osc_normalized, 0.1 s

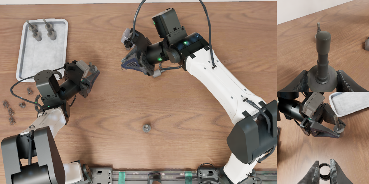R 342 94 237, -3 84 -54, 94 -15 -30, 15. L 368 221 127, 73 -60 -33, -64 -77 -2, 26. Camera 28 39 888, 32 2 -95, 0 -100 -2

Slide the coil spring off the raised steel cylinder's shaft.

[0.033, 0.057, -0.027, 0.017, 0.151, -0.072, 1.00, 0.066, 0.170, 0.004, 0.007, -0.013, 0.163, 1.00]
